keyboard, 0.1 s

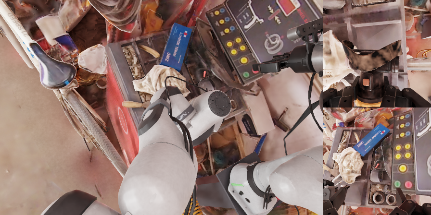R 459 539 398, -23 88 42, 89 1 46, 88. L 274 835 299, 2 98 21, 33 19 -92, 43. Camera 929, 21 91 36, 98 -22 0

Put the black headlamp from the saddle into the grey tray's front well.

L> d3 f11 x40
